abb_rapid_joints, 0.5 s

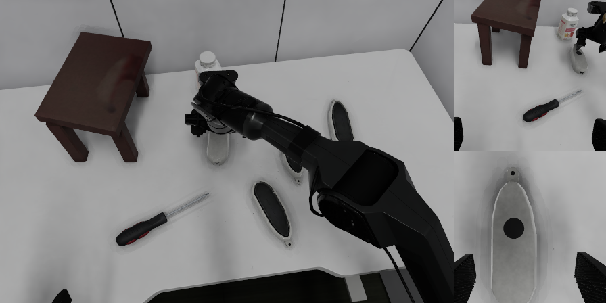R joints 39 140 -122 -20 64 55, 463 -10 81, 39 -8 -92, -15 -99 2, 76. L joints -1 1 -31 -11 62 4, 108 267 263, 86 -18 -48, -14 -98 11, 100. Camera 29 29 693, 52 -6 -86, -11 -99 0
T_ROB_R: MoveAbsJ [39.3,140.1,-121.5,-20.3,63.5,55.1], vmax, fine, tool0;
T_ROB_R: g_MoveTo 75.6;
T_ROB_L: MoveAbsJ [-1.1,0.6,-30.6,-11.2,62.4,4.1], vmax, fine, tool0;
T_ROB_L: g_MoveTo 100.2;

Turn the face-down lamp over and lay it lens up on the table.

T_ROB_R: MoveAbsJ [39.6,143.1,-126.4,-21.5,63.6,56.8], vmax, fine, tool0;
T_ROB_R: g_MoveTo 75.0;
